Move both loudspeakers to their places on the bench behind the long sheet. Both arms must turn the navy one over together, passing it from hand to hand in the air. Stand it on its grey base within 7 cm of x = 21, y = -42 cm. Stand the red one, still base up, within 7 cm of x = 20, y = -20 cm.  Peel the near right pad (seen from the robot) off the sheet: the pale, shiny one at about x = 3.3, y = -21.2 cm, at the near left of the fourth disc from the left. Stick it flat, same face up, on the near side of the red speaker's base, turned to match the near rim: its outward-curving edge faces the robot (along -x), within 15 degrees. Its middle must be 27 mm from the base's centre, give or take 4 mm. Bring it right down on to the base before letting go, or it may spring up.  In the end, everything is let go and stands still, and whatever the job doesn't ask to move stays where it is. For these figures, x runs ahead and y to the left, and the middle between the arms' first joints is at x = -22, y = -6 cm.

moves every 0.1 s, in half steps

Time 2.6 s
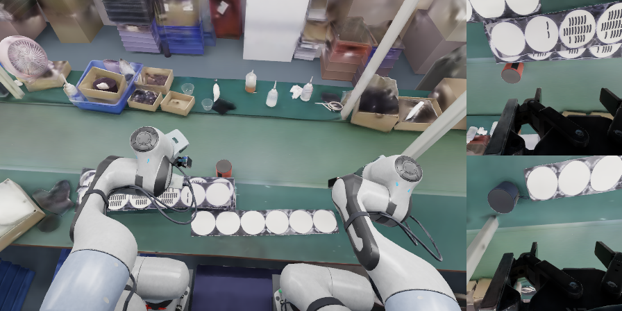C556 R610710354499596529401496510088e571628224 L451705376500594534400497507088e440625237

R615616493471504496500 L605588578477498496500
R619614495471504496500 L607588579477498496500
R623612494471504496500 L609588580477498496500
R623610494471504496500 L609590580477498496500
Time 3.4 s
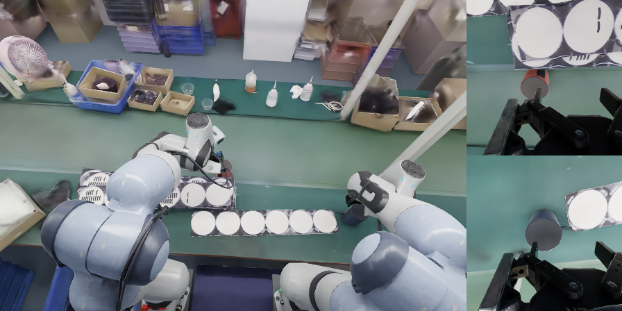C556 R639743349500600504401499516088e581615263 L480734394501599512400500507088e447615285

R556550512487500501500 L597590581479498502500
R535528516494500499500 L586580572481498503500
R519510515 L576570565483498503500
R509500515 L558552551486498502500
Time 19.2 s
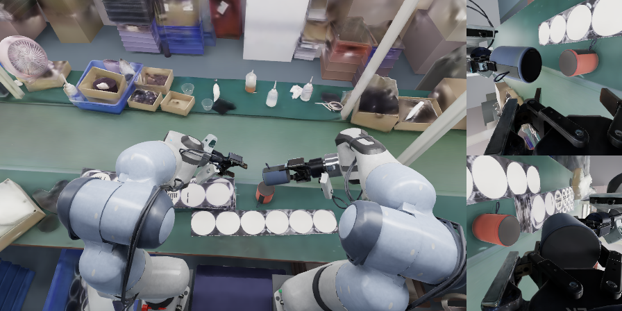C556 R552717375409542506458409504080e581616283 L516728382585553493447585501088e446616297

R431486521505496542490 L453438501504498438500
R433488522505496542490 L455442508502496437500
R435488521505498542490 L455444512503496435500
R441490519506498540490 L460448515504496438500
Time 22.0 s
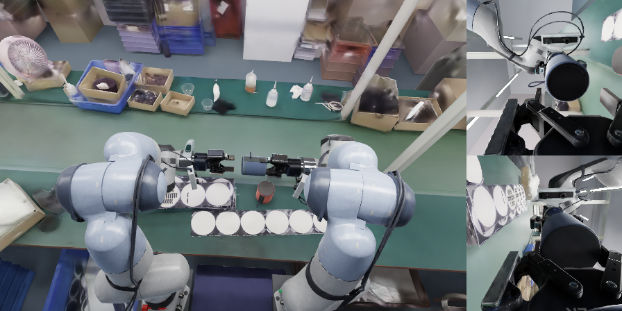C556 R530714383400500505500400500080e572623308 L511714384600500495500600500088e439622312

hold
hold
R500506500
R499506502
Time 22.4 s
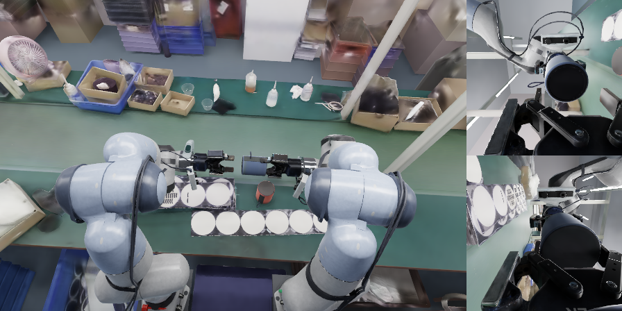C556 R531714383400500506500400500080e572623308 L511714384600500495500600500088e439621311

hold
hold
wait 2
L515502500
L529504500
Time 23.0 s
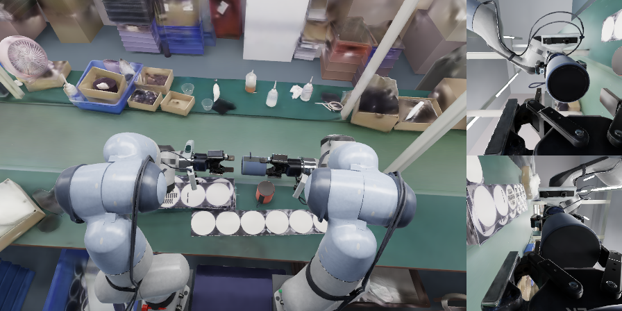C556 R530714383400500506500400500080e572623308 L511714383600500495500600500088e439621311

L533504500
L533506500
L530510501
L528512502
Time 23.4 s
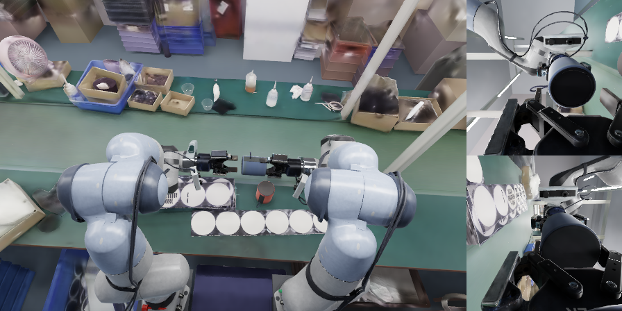C556 R530714383400500506500400500080e572623308 L515713383600498495502600500088e440621311

L534512502
L537512501
L539512502
L530514502
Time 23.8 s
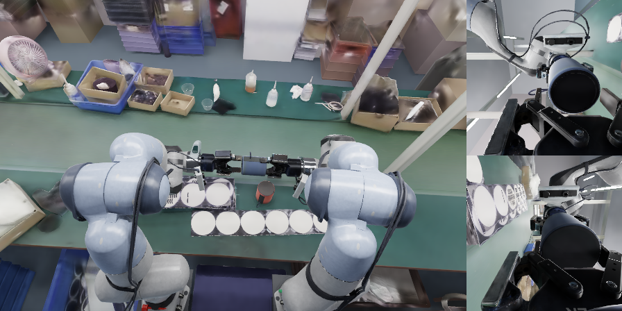C556 R531714383400500506500400500080e572623308 L518713383600498495502600499088e441621311

L525514503
L529512500
L533512500
R496498498 L538510499
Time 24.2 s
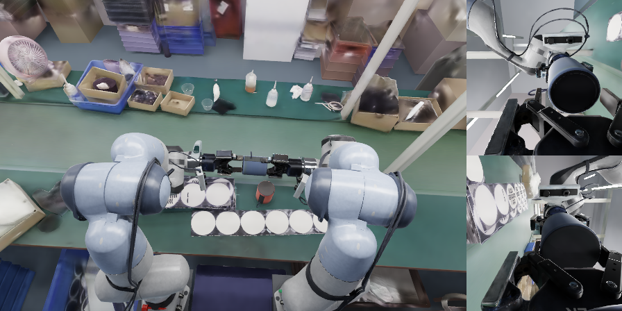C556 R531714383400500507500400500080e572623308 L519713383600499496501600499088e441621311

R495498498 L541510497
R493498497 L539510496
R491498496 L536508494
R489498495 L536508494
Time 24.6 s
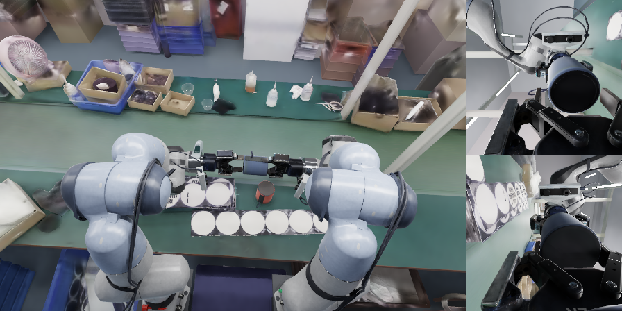C556 R532715383400501507499400500080e572623308 L520713384600499496501600499088e442621311

R489496495 L534508493
R489496495 L534508493
R489496495 L534508493
R489496495 L534508493
R489496495 L534508493
R489496495 L534508493
R489496495 L534508493
R489496495 L534508493
R489496495 L534508493
R489496495 L534508493
R489496495 L520508494
R489496495 L509510495
R489496495 L500510496
R489496495 L498510495
R489498495 L491510496
R493498497 L489508495
L482508496501506503500
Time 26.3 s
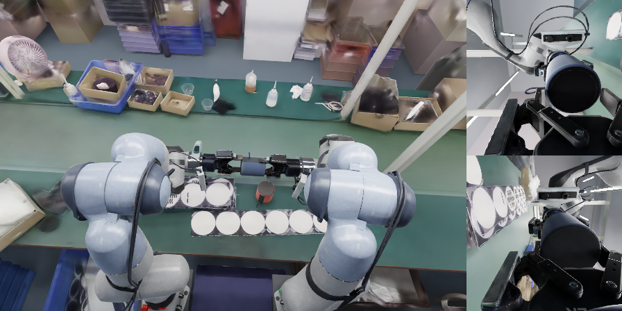C556 R529714382400500504500400500080e572623308 L519714384600499497501600499088e441621311

R509502504 L477508496502506501500
R513502506 L476508496502506501500
R513502506 L476508496502506501500
R514502504 L483508494501506503500
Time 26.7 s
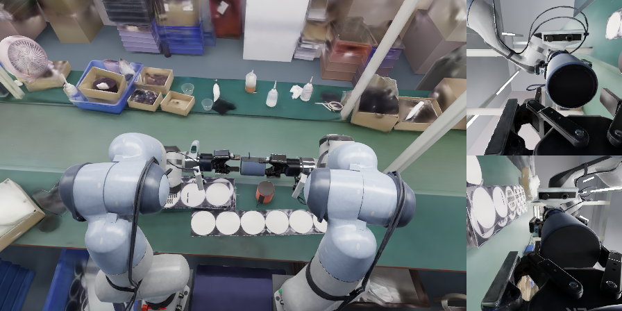C556 R529714382400500505500400500080e572623308 L516714384600499497501600499088e441621311

R510502502 L490510493501506503500
R506502501 L494510493501506503500
L495510491501508503500
L495510491501508503500
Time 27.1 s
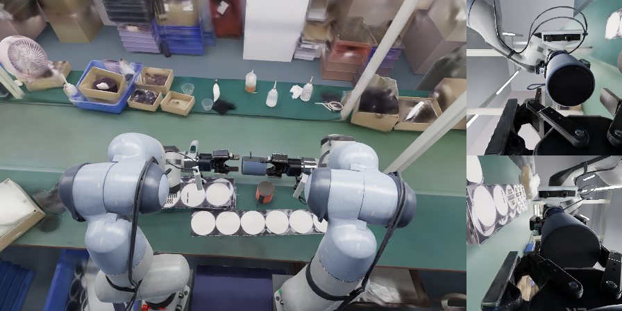C556 R531714383400500506500400500080e572623308 L516714384600499497501600499088e441621311

L497508492501506503500
L497506497
L497504501
hold
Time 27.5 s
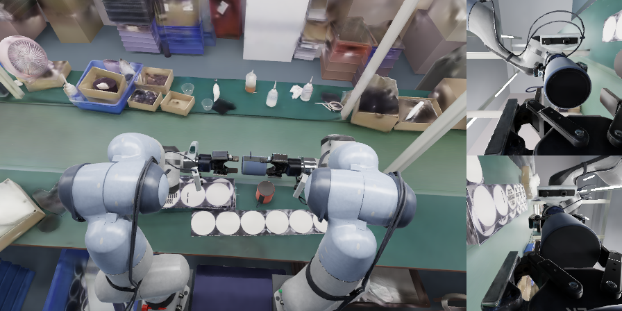C556 R531714383400500506500400500080e572623308 L515715383600500495500600499088e440621311

L501502503
L502502505
L505502504
L505502504
L503502503
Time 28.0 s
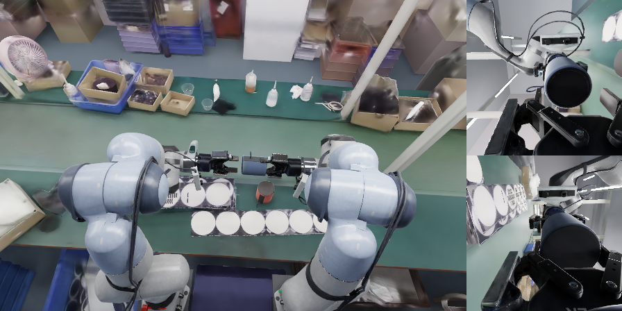C556 R531714383400500506500400500080e572623308 L515714383600500495500600500088e440621311

L504504502
L502504501
L502504501
hold
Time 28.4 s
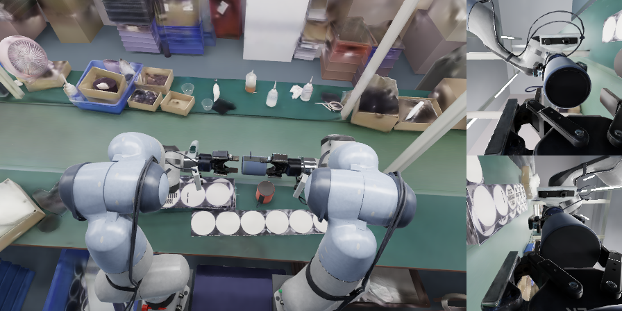C556 R531714383400500506500400500080e572623308 L515715383600500494500600499088e440622312

hold
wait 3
L509498500
L518498499
L529498498
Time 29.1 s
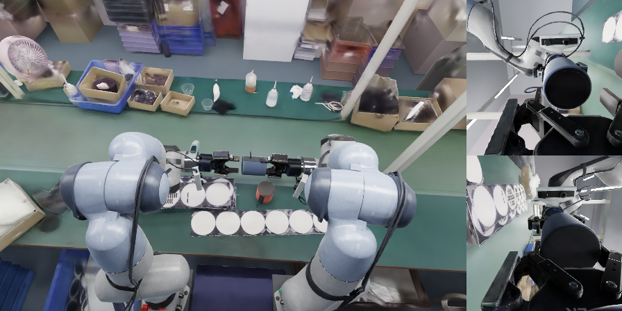C556 R531714383400500506500400500080e572623308 L516715383600500494500600499088e441622312

L535498500
L533498504
L526500510
L524502511
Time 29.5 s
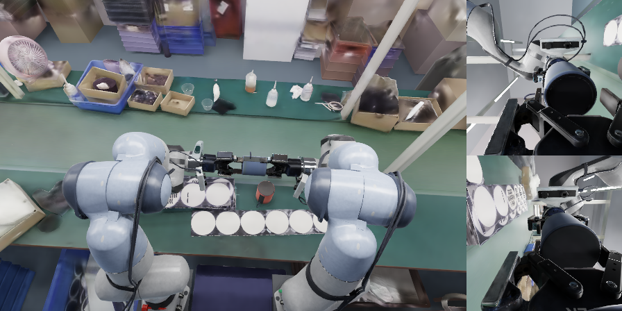C556 R531714383400500505500400500080e572623308 L520714381600500491500600500088e442622312

L523502513500494500500
L525502513500494500500
L529502513500494500500
L526502514500492500500
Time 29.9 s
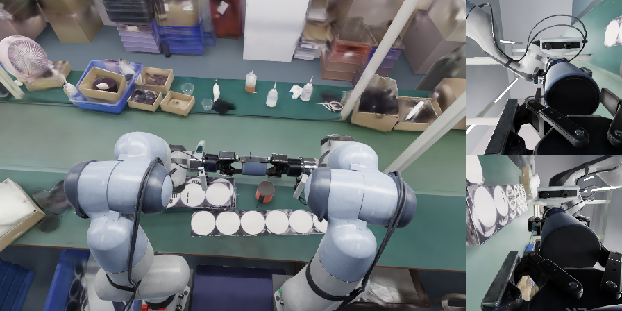C556 R531714383400500505500400500080e572623308 L522714381600500491500600500088e442622312

L520502514500492500500
L514504513499492502500
L509504513499492502500
L509502513499492502500
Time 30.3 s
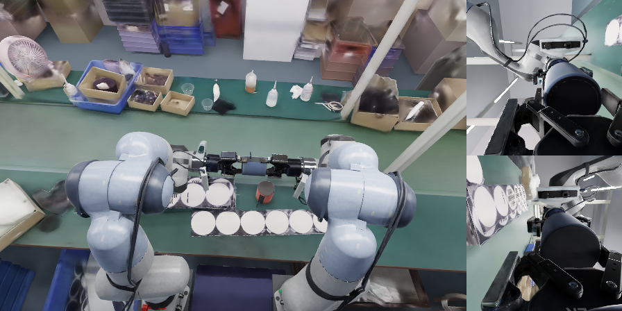C556 R531714383400500505500400500080e572623308 L523714381600500491500600500088e443622312

L509502513498492499500
L507502508
L505502504
hold
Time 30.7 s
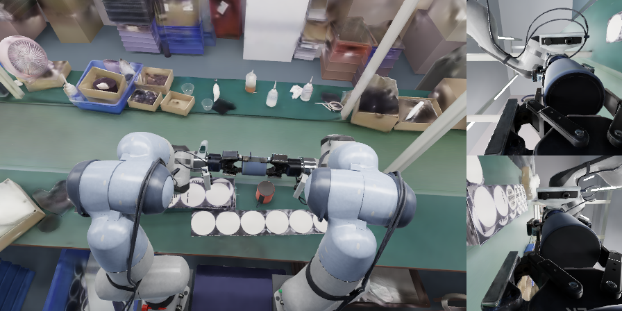C556 R531714383400500505500400500080e572623308 L525714383600500494500600500088e443622313

hold
L496500498
L496500498
L496500498
L497500497
L497500497
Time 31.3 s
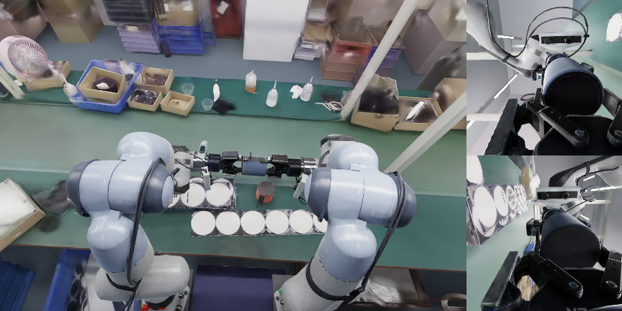C556 R531714383400500505500400500080e572623308 L525715383600500495500600499088e443622313

L499498497
hold
hold
hold
L499498497502502501460
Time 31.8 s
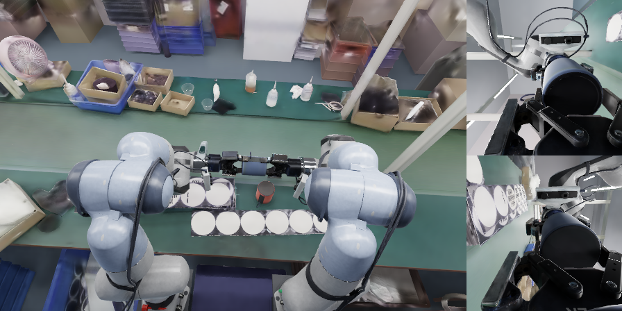C556 R531714383400500505500400500080e572623308 L525715383600500495500600499087e443622313

L499498497502502501460
L499498497500502500460
L499498497500502500460
L499498497500502500460
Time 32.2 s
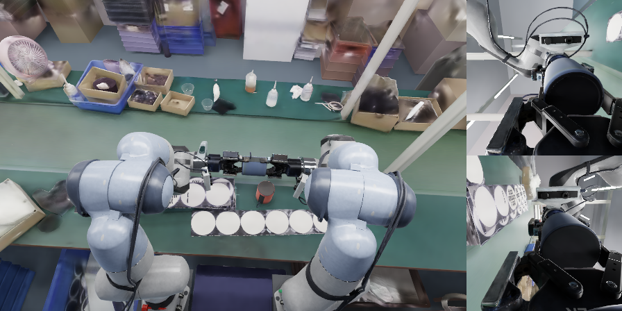C556 R531714383400500506500400500080e572623308 L525715383600500495500600499079e443622313

L499498497500502500460
hold
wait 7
R499498502500500500514
R499498502500500500509
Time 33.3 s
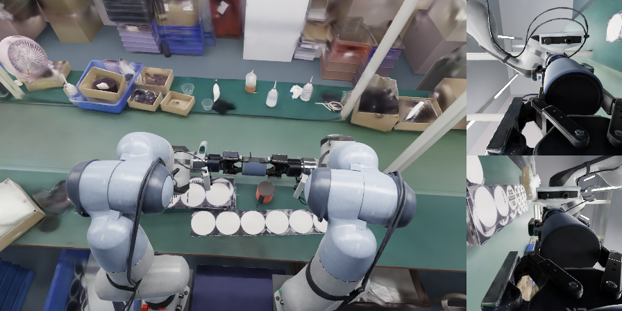C556 R530714383400500505500400500081e572623308 L524715383600500494500600500079e443622313

R499498502500500500509
R501498503500500500507
R503502503 L502494505
R503502503 L501494507
R503502503 L501496507
R503502503 L501496507
R501502503 L501496507
R501502503 L501496507
R501502503 L501496507
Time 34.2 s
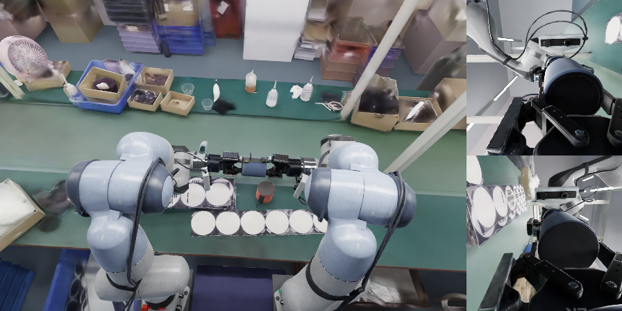C556 R530714382400500505500400500089e572623308 L524715382600500493500600500079e443622313

R523502502 L500498504
R546502501 L500498504
R585504492 L500498504
R614504481500498496500
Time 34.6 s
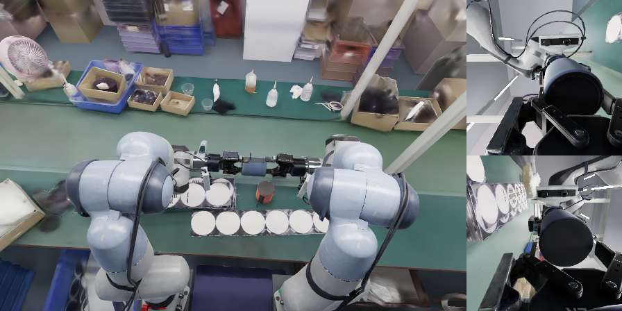C556 R537713383400501507499400500089e574623307 L524715383600500493500600500079e443622313

R629504457497498481500
R629506438496496465500
R620500420496496454500 L512502499500500509490
R609488413497498448500 L521504498502500516490
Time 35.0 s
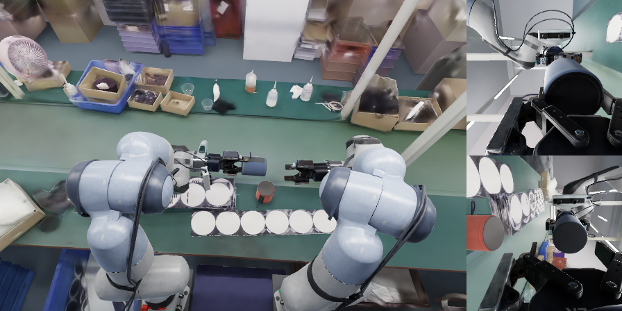C556 R558717375402519505481402501089e579621301 L525715383600500494500600499079e443622312

R602474410497500448500 L537508495503500532490
R596470405498502451500 L552508493504500544490
R592474403499504453500 L564506490505500553490
R589482404499504453500 L568502485507500558490
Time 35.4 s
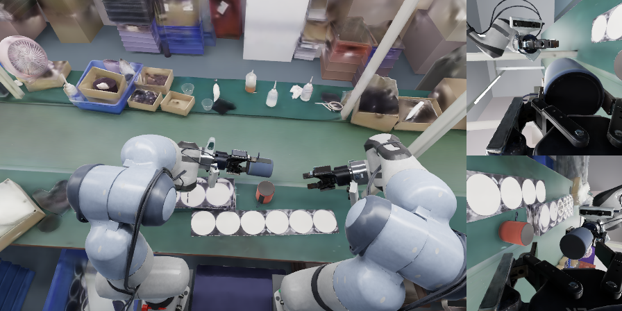C556 R577715363411546503454411503089e585616278 L532716384598518494482598499079e446619306

R590488409498504451500 L568504485508502561490
R590494413498502451500 L565508483508502561490
R590496422499502449500 L565514488508502561490
R593500426497500448500 L566520495508502561490
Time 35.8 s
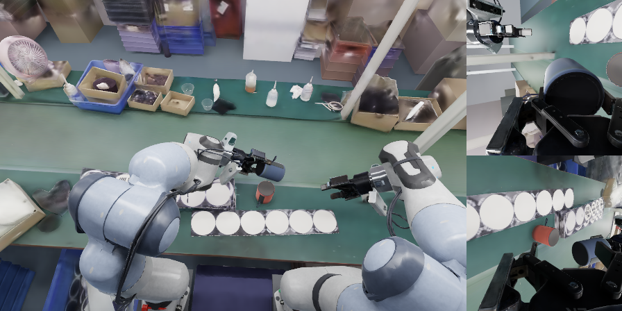C556 R595714351427568504432427504089e585616258 L543717380589546494454589499079e451617296

R595502431497500448500 L571524499510502561490
R597506432495500447500 L577524504510502560490
R599508437495500447500 L584526508509502557490
R598510439496500446500 L591530513510502555490
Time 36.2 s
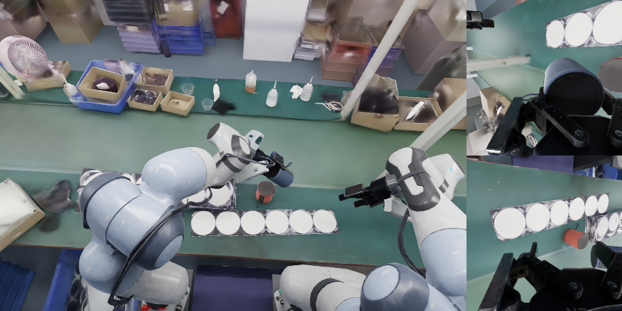C556 R613714342449586503414449505089e582618248 L554720377569572494428570501079e455617294

R597510441496500446500 L599536519509502552490
R594510442496500446500 L606542524510502551490
R592510443497500448500 L618546525511504549490
R589512444496500450500 L631548526509504548490
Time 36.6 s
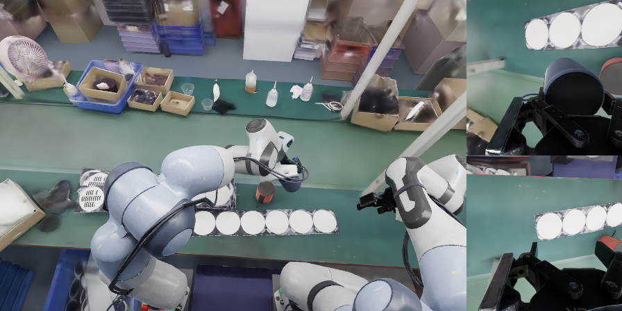C556 R631715334475597501403475505089e577619242 L566726375544590496410545502079e462621302

R578512450496500454500 L638550525509504548490
R566512455497500459500 L641552524506504549490
R547510464497500468500 L644558526506506549490
R531510470498500475500 L646562527508506550490
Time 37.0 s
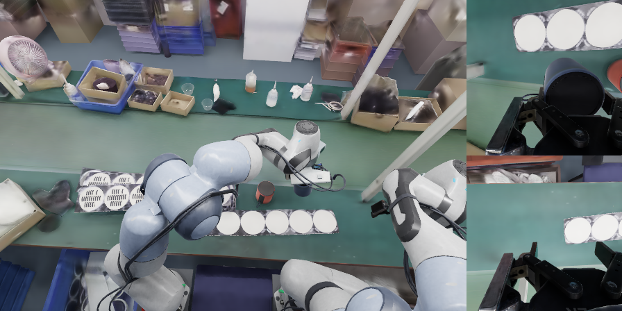C556 R644716329495600501400495506089e573620239 L583733373519598496402519503079e476631313

R512508479498500486500 L627580529507506543490
R498508486497498492500 L609596532508504535490
R490508489 L574606536508504521490
R487508490 L546606539506504511490
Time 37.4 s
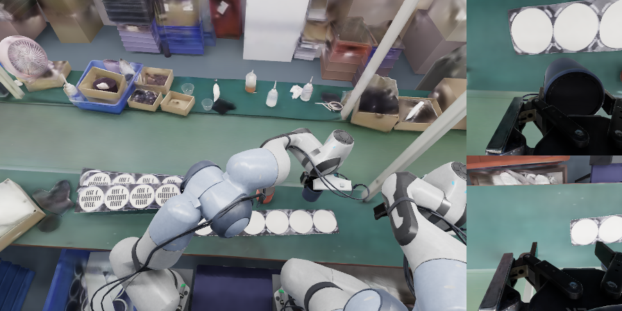C556 R646716328499600501400499506089e571620238 L597746373501600497400502503079e494648319

R486508492 L524584535506506505490
R486508492 L512560532507506503490
R488506492 L512538527509506500490
R490502493 L516528523510508498490
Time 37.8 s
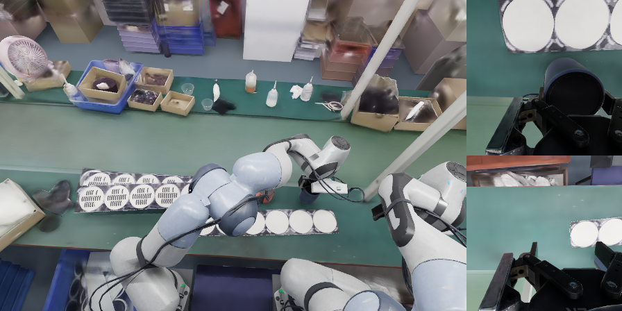C556 R645717327500600499400500505089e571621238 L597757375499600495400499502079e497656321

R495500496 L518524519510508498490
L516526518510508498490
L517528516510508498490
L515528516510508498490
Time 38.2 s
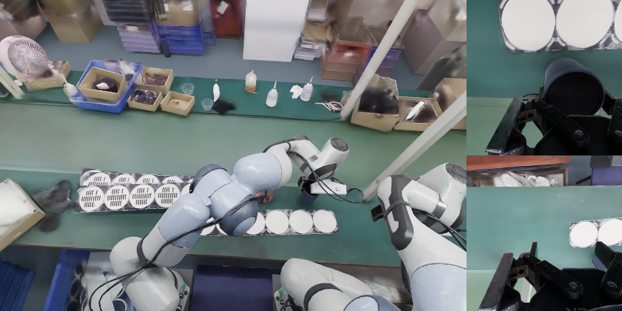C556 R644717326500600500400500505089e570621236 L597759375499600496400500502079e498657322

L515526516509508500490
L513526515509508500490
L515524516509508500490
L514524517510508498490
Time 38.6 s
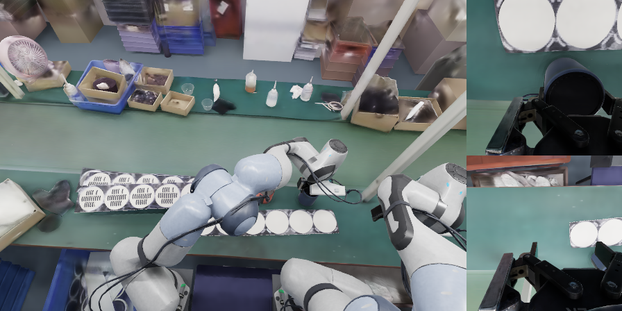C556 R644717326500600500400500505089e570621236 L597762375499600495400499502079e498658322

L516518518510508498490
L515514516510508498490
L515510516510508498490
L515508516510508498490
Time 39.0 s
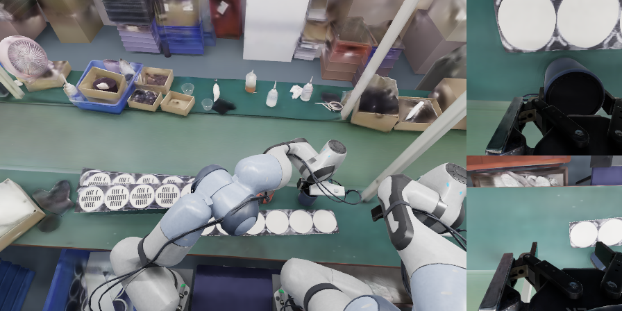C556 R644717326500600500400500505089e570621236 L597763375500600495400500502079e499658322

L513508515509508500490
L513508515509508500490
L513508510507506499490
L512506508505504498490
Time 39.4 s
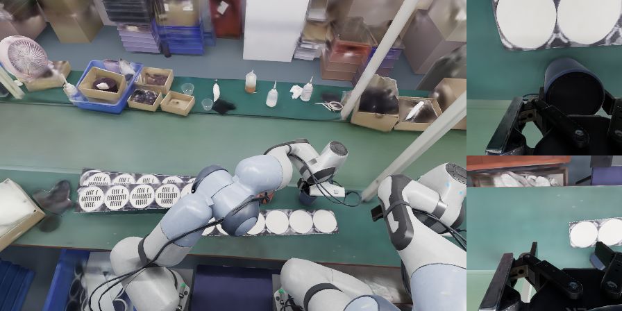C556 R644717326500600500400500505089e570621236 L598763376500600499400500504079e499659322

L508506506
L506504507
L504504506
L503504503
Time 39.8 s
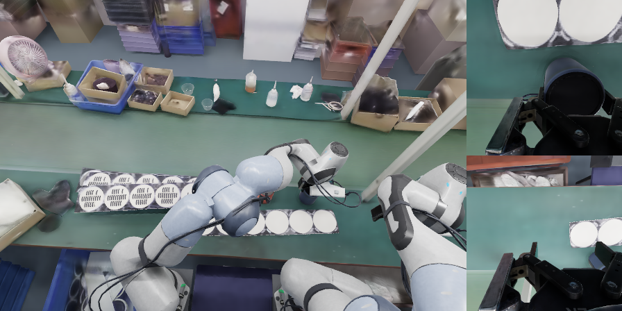C556 R644717326500600500400500505089e570621236 L599763377500600500400500505079e499659322

L501504503
L499504502
hold
hold
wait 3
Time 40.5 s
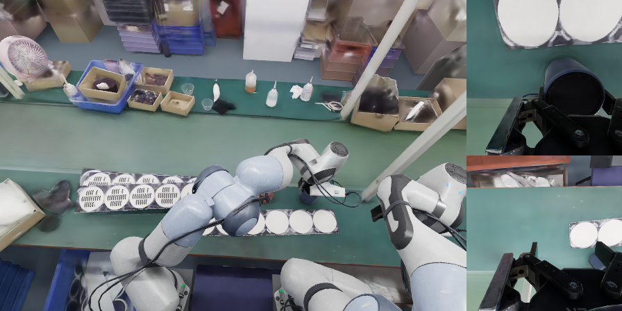C556 R644717326500600499400500505089e570621237 L599763377500600500400500505079e499659322

hold
hold
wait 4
L500502500500502500514
L500502500500502500509
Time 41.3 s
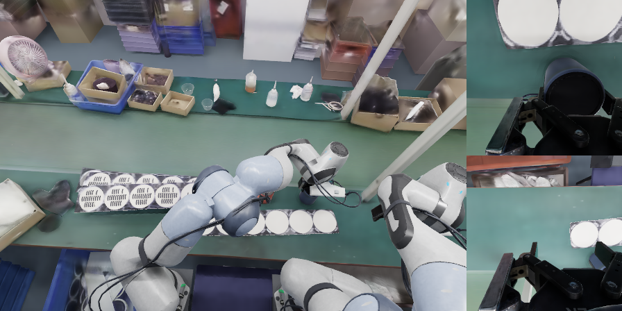C556 R645717326500600499400500505089e571621237 L599763377500600500400500505079e499659322

L500500500500502500509
L498500499499500502505
L496476494
L495450491
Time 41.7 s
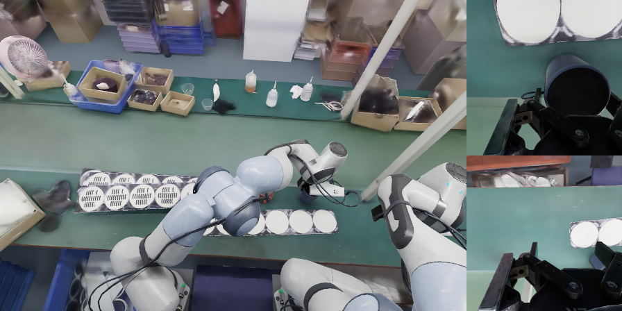C556 R645717326500600499400500505089e571621237 L600765379501600501400501505088e500661322

L494424489
L490406484
L466402463496492505495
L447406443496482505495
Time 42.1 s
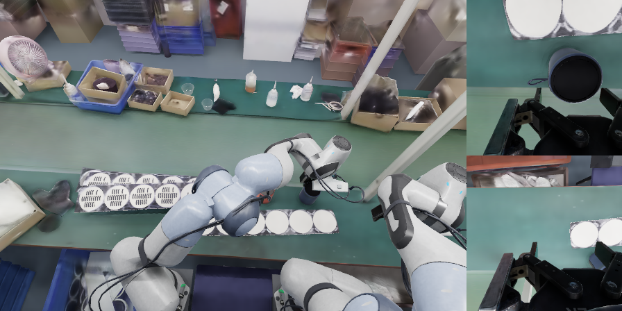C556 R645717326500600499400500505089e571621237 L601756381502600502400502504086e498658321

L413432412494468504488
L379460384491456505492
L357480369492448503484
L339490366494446504492
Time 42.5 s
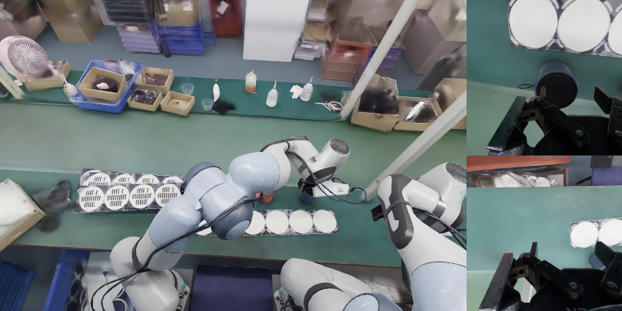C556 R645717326500600499400500505089e571621237 L593751371502600502401502486071e492645316

L330492366494444504484
L328492367496442505492
L329492370497442503485
L332492371497442503492
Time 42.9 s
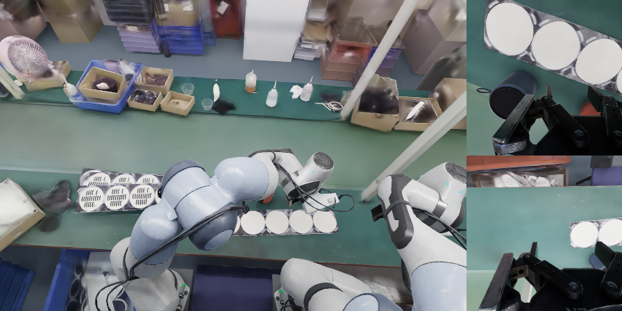C556 R645717327500600499400500505089e571621237 L576753357501600501408501461055e482632307

L341508375497444501484
L350522381497446501491
L367552396497456501486
L381576409497464501493
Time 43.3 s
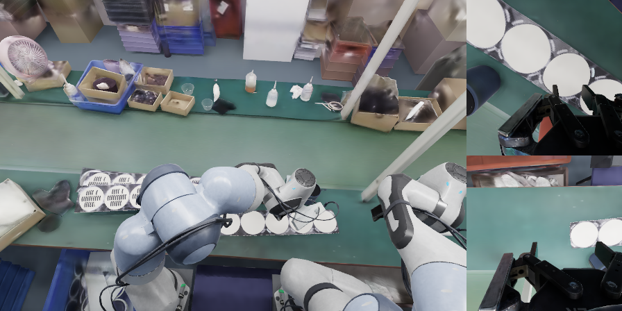C556 R645717327500600499400500505089e571621237 L561758344501600501419502442039e474624300

L401586427497472503490
L418584439497476503495
L434568452497482503494
L447554461498486504500
